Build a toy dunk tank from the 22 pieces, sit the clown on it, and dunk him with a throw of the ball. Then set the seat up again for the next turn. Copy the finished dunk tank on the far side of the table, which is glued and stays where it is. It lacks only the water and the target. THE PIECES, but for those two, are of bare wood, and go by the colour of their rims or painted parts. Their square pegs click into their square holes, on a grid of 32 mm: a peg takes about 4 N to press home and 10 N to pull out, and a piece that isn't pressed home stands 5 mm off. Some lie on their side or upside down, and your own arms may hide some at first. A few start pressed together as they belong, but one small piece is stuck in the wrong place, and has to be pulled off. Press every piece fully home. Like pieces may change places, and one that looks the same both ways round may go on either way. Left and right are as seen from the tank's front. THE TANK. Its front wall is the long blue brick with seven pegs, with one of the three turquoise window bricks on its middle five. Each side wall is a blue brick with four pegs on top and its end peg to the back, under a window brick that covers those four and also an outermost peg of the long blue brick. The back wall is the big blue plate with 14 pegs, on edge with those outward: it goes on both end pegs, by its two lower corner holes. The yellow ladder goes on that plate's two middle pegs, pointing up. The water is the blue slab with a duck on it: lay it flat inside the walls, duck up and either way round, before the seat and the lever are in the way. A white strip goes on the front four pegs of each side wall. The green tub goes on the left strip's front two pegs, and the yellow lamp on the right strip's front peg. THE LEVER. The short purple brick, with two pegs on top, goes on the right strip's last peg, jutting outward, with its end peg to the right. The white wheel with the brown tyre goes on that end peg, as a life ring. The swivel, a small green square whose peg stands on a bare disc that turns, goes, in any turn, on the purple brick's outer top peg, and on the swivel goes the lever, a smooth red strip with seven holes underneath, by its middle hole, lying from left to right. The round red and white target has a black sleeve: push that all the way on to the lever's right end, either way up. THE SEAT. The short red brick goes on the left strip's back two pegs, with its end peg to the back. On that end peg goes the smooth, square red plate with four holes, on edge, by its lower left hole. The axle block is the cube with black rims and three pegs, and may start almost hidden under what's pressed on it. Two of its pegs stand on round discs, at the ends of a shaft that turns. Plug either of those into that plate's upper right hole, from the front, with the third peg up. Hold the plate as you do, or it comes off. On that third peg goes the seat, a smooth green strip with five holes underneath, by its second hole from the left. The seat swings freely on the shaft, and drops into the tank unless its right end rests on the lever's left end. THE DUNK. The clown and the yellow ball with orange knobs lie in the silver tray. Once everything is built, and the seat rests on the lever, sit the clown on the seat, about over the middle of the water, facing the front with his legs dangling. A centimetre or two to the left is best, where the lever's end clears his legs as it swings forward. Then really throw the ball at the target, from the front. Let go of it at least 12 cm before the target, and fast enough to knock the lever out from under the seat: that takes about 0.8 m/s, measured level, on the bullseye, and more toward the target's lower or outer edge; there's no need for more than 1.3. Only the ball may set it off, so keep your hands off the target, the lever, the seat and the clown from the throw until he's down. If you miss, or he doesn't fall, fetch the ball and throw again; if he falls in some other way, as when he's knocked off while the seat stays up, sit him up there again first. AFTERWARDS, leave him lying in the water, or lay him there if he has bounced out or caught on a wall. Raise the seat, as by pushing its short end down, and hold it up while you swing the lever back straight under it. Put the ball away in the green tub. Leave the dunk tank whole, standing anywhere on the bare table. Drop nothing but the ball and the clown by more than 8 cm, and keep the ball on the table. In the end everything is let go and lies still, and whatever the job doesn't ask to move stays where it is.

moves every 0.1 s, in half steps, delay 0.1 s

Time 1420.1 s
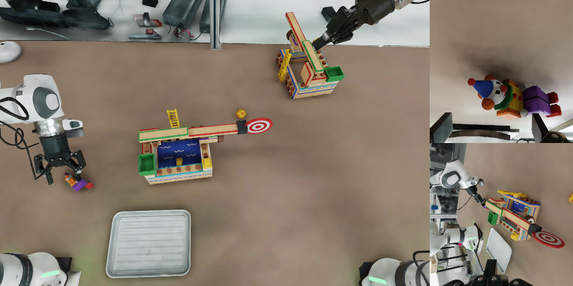C563 R566622379423558473551581531000e625563281 L376717316509568427599501513088e384573297

L500498496
L500498496
L500498496
L500498496
L500498496
L500498496
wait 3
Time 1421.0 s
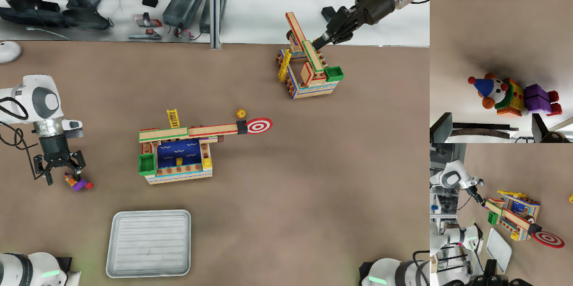C563 R566622379423558473551581531000e625563281 L376716316510567427599500513088e384572297

hold
L499480506500494500500
L496462513503490499500
L490454531508468502500
L485452546512450503500
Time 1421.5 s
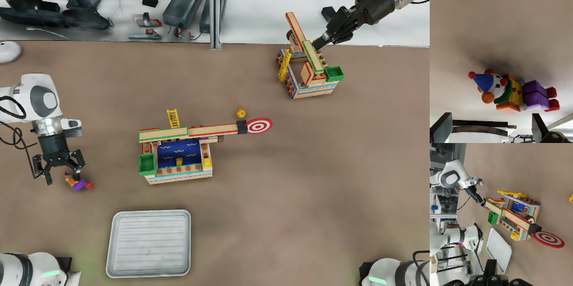C563 R566622379423558473551581531000e625563281 L377714316512567427599501517088e383571296

L479456552512434503483
L477460549512428503483
L478466545508428502483
L482470538504432500500
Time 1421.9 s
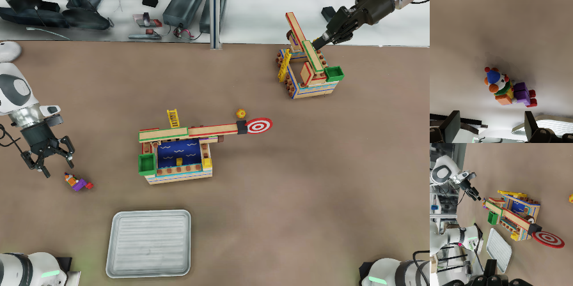C563 R566622379423558473551581531000e625563281 L375708325534572439588500548072e376568292

L495486524503446499500
L503500512501460498500
L513518495500476500500
L518530486499488502500
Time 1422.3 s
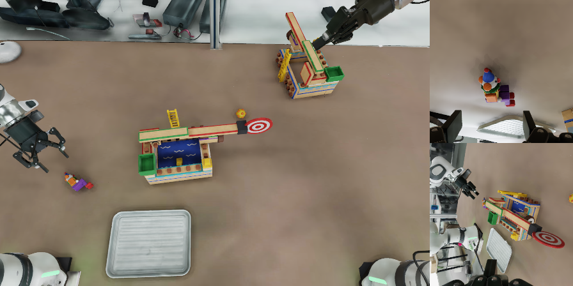C563 R566622379423558473551581531000e625563281 L374705330551571452571497571071e372566290

L511528486500496504500
L506524492
L501520498502500505500
L497516501502500505500
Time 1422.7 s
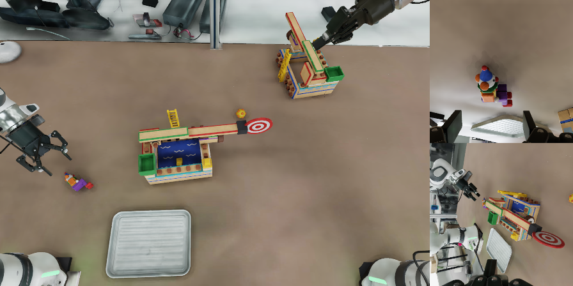C563 R566622379423558473551581531000e625563281 L376706328553570453568497573071e371566290

L497516501502500505500
L497516501502500505500
L497516501502500505500
L496516498502500505500
L496516498502500505500
L498514499
L498512499
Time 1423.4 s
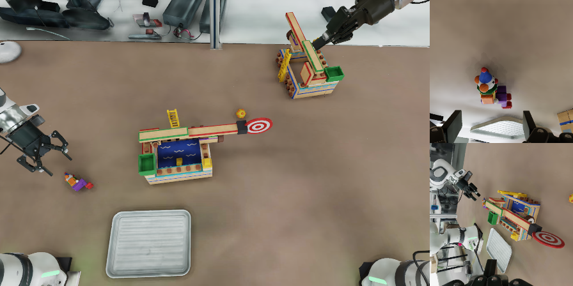C563 R566622379423558473551581531000e625563281 L376707328553571454568497574071e371566290

L498512499
L498512499
L498510499
L498510499
L498510499
L498508499
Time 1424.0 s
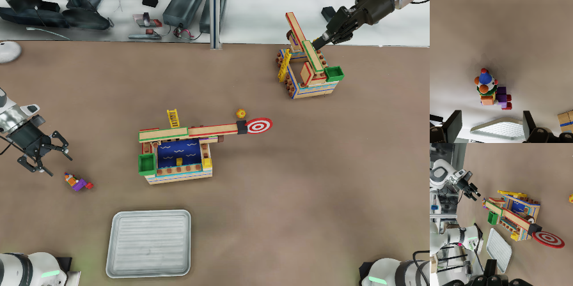C563 R566622379423558473551581531000e625563281 L376707328553571454568497573071e372566290

L496508498
L496508498
L496508498
L496508500
L496508500
L497506501
L498506499
L496506498
L496506498
L496506500
L496504500
L496504500
L496504500
L507520490502500501500
L517534479504498500500
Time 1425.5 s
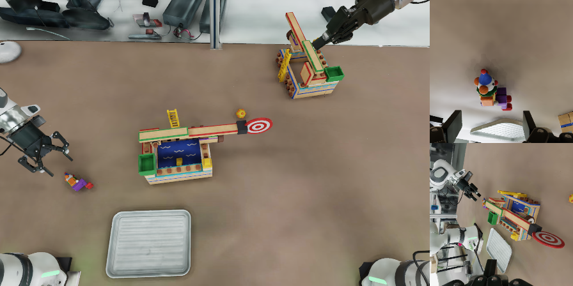C563 R566622379423558473551581531000e625563281 L376708328552572454568498574071e372566290

L527548466506498501500
L531554459507500499500
L530550461506502496500
L525544470506502496500
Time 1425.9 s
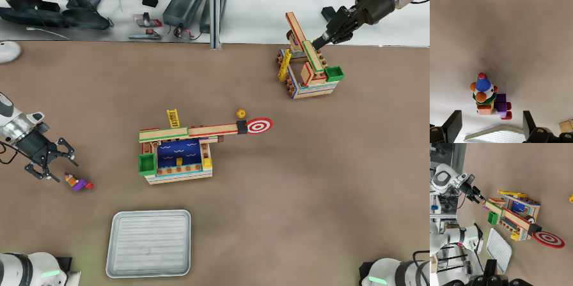C563 R566622379423558473551581531000e625563281 L380714324553573457565497576071e373566290

L519538478504504497500
L514534485504506497500
L511532487503506499500
L508528493503506499500
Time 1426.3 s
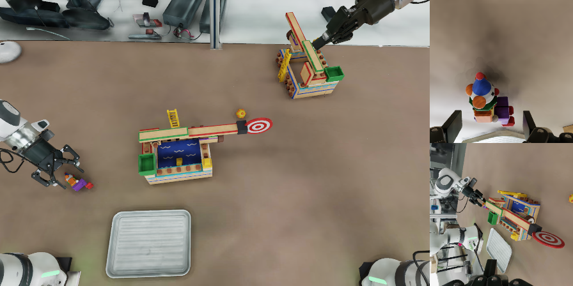C563 R566622379423558473551581531000e625563281 L384717321554573459564496577071e374566290

L506526492503506499500
L506526492502506496500
L509528491502506496500
L507528490501506498500
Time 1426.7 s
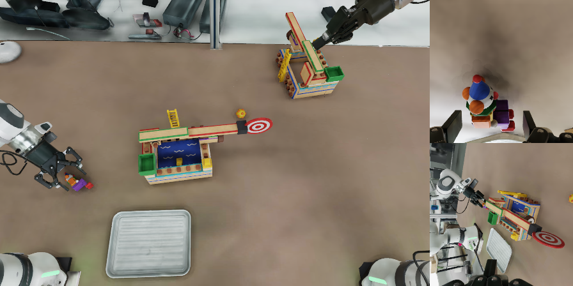C563 R566622379423558473551581531000e625563281 L385719320554573459564496577071e375567291

L503524493503506499500
L503520495503506499500
L501516498504506497500
L499514497504506497500
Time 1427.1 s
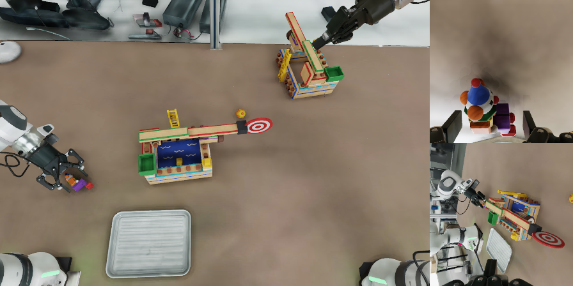C563 R566622379423558473551581531000e625563281 L386721319554573459564496577071e376568292

L499514497504506497500
L499514497504506497500
L499512497501506498500
L499512497501506498500
L499512497501506498500
L499512497501506498500
L499512497501506498500
L499512497501506498500
L499512497501506498500
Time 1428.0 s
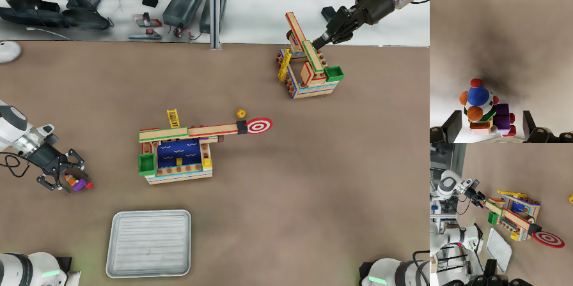C563 R566622379423558473551581531000e625563281 L386721319554573459564495576071e376568293

L500510500
L498506504
L498504508
L499502511
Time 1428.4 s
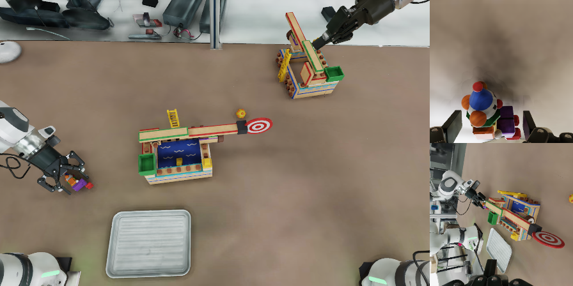C563 R566622379423558473551581531000e625563281 L386722317554573457566495575071e376568294

L499502511
L499502511
L499502511
L500502509
L499502506
L500502504
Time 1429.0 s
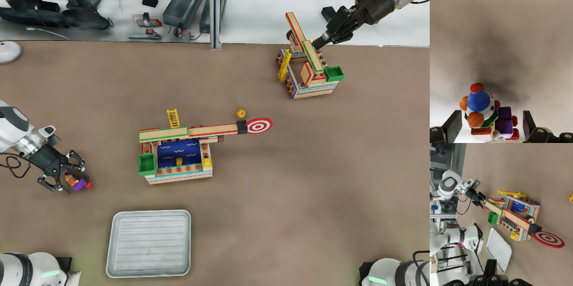C563 R566622379423558473551581531000e625563281 L386722318554573458566495575071e376568294

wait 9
L498496499
L497496501497502501500
L497496501
L497496501
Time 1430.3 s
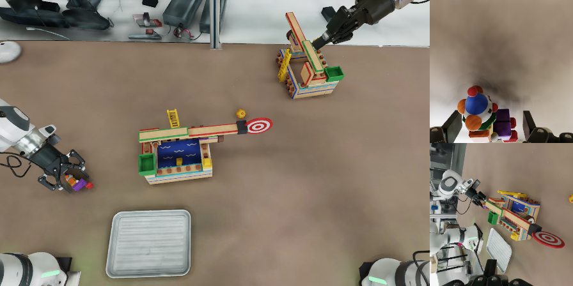C563 R566622379423558473551581531000e625563281 L386723319553573458566495575071e377569294

L497496496
L498496495
L498494495
L498494495
L498494495
L498494495
L498494495
L498496495
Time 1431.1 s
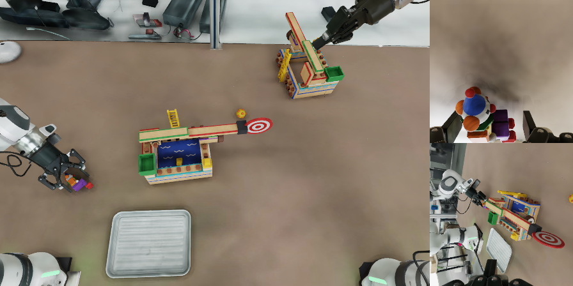C563 R566622379423558473551581531000e625563281 L386723319553573458566495575071e377569294

L495496496
L495498496
L495498496
L495498496
L495498496
L494498495
L494498495
